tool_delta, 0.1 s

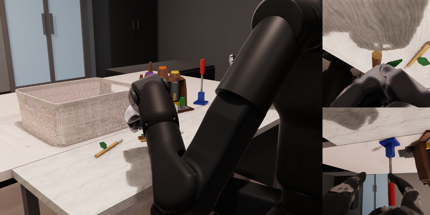R 272 233 1194, -37 65 67, -87 0 -49, 34, tips 7 92 171, 8 147 180, -12 101 122, -23 102 122, -37 101 124. L -1 302 788, 59 77 26, -41 0 91, 8, tips 29 115 161, 30 150 165, 30 111 106, 50 114 101, 65 118 97. Camera 357, 0 28 96, 100 0 0

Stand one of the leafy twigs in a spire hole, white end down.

R500500500500500500507t500501500i500500500 L476525502499510512492t500500500i500500500
